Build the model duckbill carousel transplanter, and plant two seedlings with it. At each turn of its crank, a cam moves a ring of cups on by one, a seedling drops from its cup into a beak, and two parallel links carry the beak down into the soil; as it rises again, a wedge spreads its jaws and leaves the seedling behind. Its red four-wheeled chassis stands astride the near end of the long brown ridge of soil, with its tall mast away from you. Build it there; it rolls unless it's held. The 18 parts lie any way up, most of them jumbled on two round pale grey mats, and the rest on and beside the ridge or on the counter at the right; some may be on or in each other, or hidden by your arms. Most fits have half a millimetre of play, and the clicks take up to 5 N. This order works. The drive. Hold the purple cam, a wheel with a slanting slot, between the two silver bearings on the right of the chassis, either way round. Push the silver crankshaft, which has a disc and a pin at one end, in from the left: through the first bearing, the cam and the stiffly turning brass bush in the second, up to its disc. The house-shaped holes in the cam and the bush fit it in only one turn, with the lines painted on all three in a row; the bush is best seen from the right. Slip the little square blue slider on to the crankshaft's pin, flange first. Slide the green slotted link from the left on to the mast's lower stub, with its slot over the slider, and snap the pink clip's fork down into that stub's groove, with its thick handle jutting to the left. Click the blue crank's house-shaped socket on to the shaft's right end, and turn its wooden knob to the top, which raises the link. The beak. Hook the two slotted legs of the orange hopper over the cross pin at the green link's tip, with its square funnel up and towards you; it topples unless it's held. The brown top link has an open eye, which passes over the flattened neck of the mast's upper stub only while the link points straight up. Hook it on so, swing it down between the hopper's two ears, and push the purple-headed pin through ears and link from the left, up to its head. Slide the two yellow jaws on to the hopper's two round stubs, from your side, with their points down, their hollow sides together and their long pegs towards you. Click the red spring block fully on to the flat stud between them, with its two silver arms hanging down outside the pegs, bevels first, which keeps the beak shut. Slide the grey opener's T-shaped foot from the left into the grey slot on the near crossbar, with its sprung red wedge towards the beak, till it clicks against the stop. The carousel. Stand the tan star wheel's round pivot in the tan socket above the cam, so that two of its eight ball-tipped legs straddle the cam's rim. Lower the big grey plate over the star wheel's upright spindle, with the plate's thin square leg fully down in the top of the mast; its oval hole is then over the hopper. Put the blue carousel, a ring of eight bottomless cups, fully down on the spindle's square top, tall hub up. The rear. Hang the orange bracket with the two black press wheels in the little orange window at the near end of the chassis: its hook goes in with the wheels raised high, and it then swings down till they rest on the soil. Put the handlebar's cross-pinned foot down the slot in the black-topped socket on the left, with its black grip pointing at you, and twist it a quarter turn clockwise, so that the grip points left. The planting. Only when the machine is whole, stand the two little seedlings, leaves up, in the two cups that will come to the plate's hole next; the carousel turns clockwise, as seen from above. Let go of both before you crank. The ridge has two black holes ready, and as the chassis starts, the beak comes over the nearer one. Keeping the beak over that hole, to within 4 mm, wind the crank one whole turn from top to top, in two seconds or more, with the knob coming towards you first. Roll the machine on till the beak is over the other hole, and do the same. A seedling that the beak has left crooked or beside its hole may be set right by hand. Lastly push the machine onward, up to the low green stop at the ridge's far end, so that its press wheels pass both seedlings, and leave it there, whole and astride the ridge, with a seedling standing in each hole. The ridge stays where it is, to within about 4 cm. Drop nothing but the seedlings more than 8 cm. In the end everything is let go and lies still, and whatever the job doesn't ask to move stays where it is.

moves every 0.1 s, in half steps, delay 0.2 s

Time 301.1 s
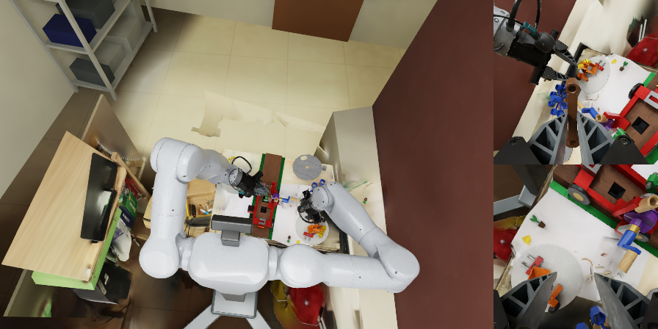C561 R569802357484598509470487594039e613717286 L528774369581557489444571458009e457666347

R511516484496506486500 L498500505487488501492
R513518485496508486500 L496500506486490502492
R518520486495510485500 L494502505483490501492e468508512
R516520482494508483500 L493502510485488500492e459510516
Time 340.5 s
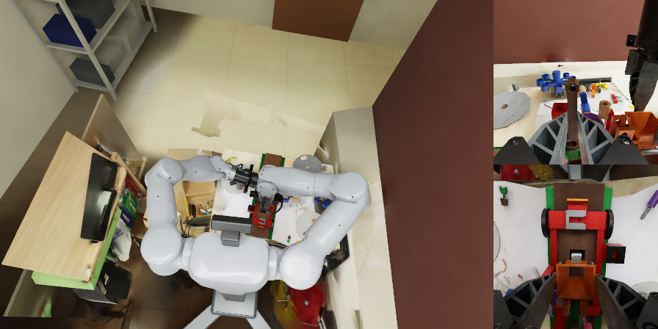C561 R527807368501600499402501520036e587705341 L531802390595524480479500402009e430730365

L502500510
L504500509
L505498511
L504498514
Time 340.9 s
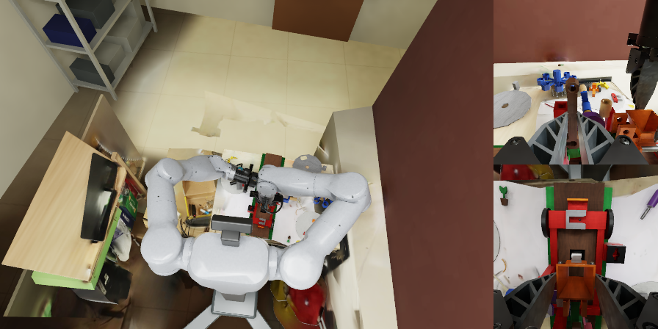C561 R527807368501600499402501520036e587705341 L530802390595524480479500402009e431730365

L504498514
L504498514
L503498516
L504498518
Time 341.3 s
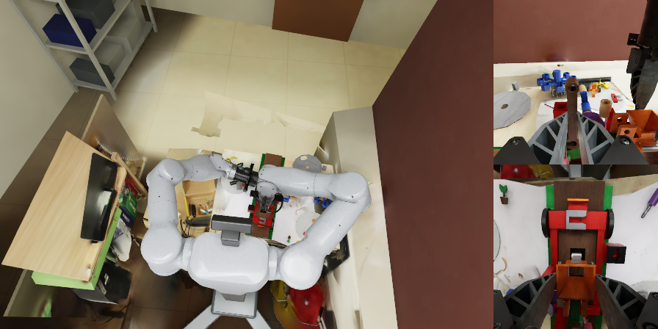C561 R527807369501600499402501520036e587705341 L531802391595524479478499402009e432731365

L505498520
L500500500500500500492
L500500500
hold
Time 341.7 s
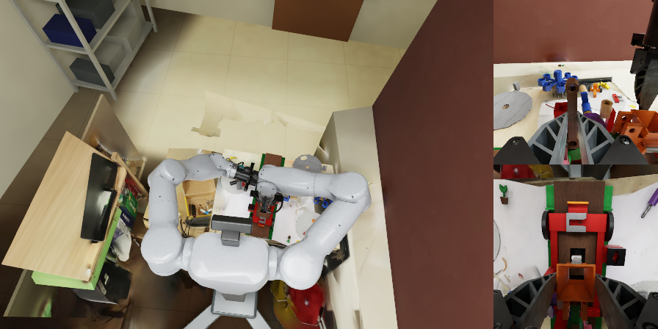C561 R527807368501600499402501520036e587705341 L531802392595524479478499402009e433732365

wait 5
L499500498
L499500494
L499500492
L499500492
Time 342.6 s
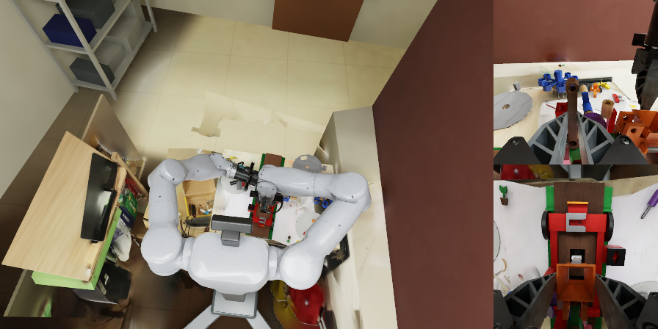C561 R527807368501600499402501520036e587705341 L531802392595524479478499402009e432732365

L498500495
hold
hold
hold
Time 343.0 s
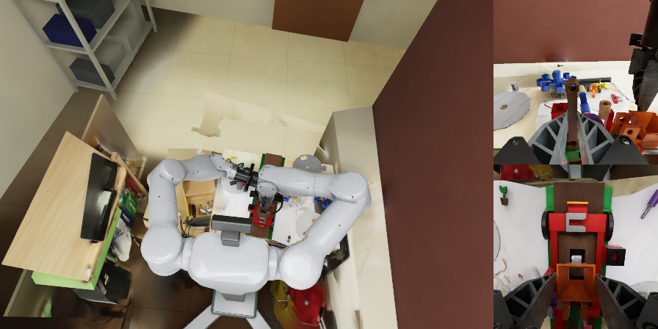C561 R527807368501600499402501520036e587705341 L531802391595524478478499402009e432731365

hold
L500502500500498500492
L501502502502494499492
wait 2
L501502502
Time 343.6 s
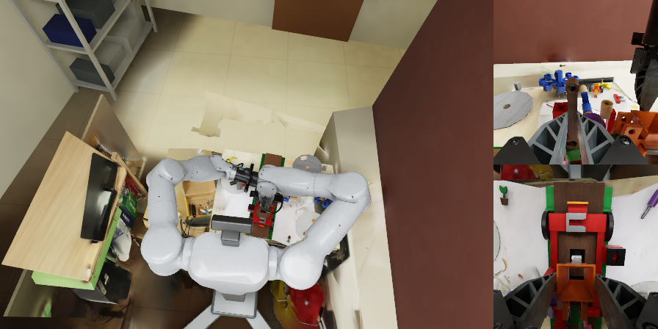C561 R527807368501600499402501520036e587705341 L531802391595524481480500402009e431731365

L502502505
L502502510
L503500507
L504500509
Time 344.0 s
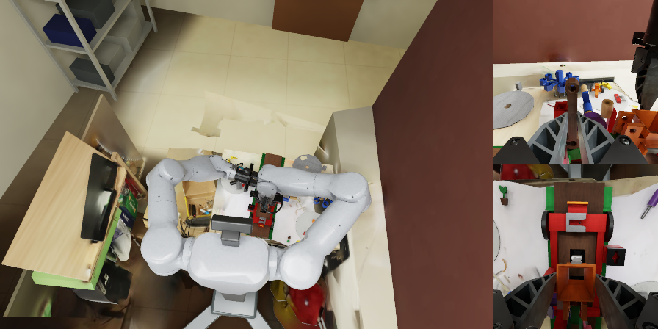C561 R527807368501600499402501520036e587705341 L531803392595524481480500402009e431731365

L503500512
L503502512
L504502514
L500500500500500500492
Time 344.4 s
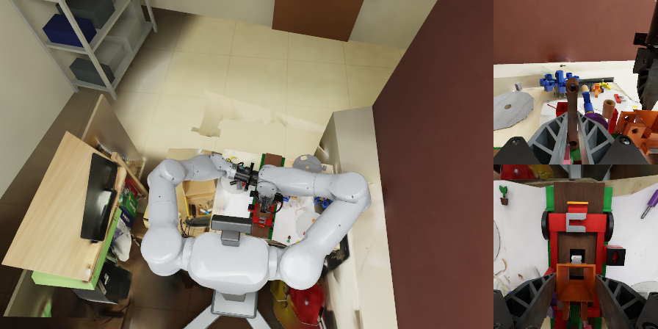C561 R527807368501600499402501520036e587705341 L532802393595523480479500402009e432732365

L500500500
hold
hold
hold
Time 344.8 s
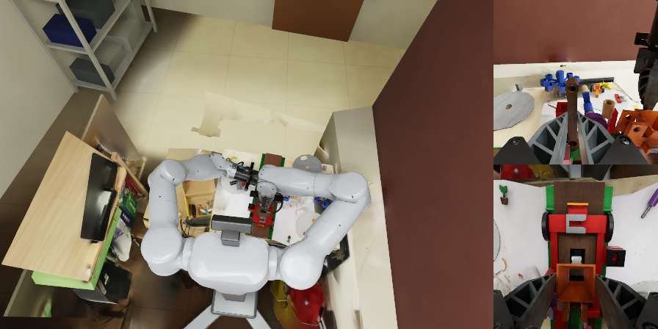C561 R527807368501600499402501520036e587705341 L532802393595523480479500402009e433732365

L499500498
L500500496
L499500492
L498500490
L499498492
hold
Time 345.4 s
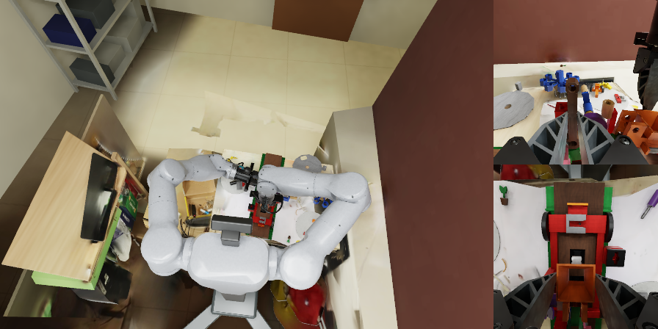C561 R527807368501600499402501520036e587705341 L531802392595523480480500402009e432732365

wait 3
L498498501
L496496502500498500492
L496496502
hold
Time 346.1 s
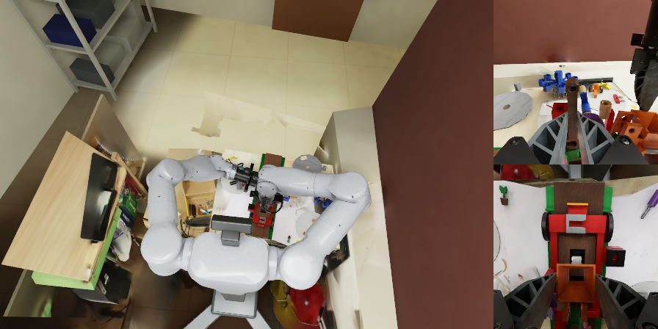C561 R527807368501600499402501520036e587705341 L531802392595523480480500402009e431731365

L499500503
L501500506
L502500510
L505498511
